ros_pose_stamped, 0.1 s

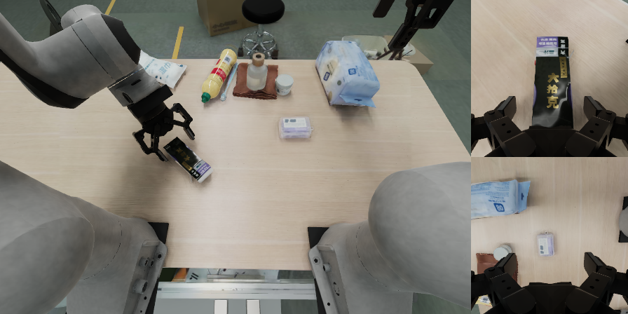R 329 -245 313, 0 1 -100, -100 2 0, 85. L 252 163 37, -39 -44 -81, -75 67 0, 85. Camera -37 -2 521, 48 2 -88, 3 -100 -1
right_pose: {position: {x: 0.3293, y: -0.2451, z: 0.3129}, orientation: {x: -0.701, y: 0.713, z: 0.002, w: 0.002}}
right_gripper: {position: 0.0849}
left_pose: {position: {x: 0.2523, y: 0.1634, z: 0.0374}, orientation: {x: 0.388, y: -0.868, z: 0.128, w: 0.284}}
left_gripper: {position: 0.0850}

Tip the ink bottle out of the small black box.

left_pose: {position: {x: 0.2453, y: 0.1610, z: 0.0254}, orientation: {x: 0.386, y: -0.873, z: 0.119, w: 0.273}}
